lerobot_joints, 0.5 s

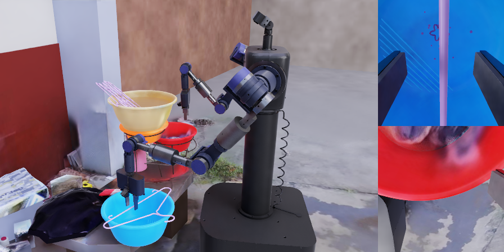R joints 117 -69 -68 -105 13 140 -5, 402 -467 225, -4 0 -100, 4 -100 0, 90. L joints 50 99 -90 -56 6 95 -82, 554 302 17, 1 1 -100, 88 -48 0, 48. Camera 77 1706 956, 13 -93 -34, -99 -14 0
{"right_j1.pos": 117.4, "right_j2.pos": -69.3, "right_j3.pos": -68.4, "right_j4.pos": -105.0, "right_j5.pos": 13.5, "right_j6.pos": 140.0, "right_j7.pos": -5.3, "right_grip.pos": 100, "left_j1.pos": 50.0, "left_j2.pos": 99.1, "left_j3.pos": -90.5, "left_j4.pos": -56.2, "left_j5.pos": 5.9, "left_j6.pos": 95.5, "left_j7.pos": -81.6, "left_grip.pos": 54}

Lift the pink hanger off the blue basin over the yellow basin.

{"right_j1.pos": 117.4, "right_j2.pos": -69.3, "right_j3.pos": -68.4, "right_j4.pos": -105.0, "right_j5.pos": 13.5, "right_j6.pos": 140.0, "right_j7.pos": -5.3, "right_grip.pos": 100, "left_j1.pos": 50.4, "left_j2.pos": 97.9, "left_j3.pos": -88.4, "left_j4.pos": -53.7, "left_j5.pos": 3.8, "left_j6.pos": 92.5, "left_j7.pos": -82.7, "left_grip.pos": 0}
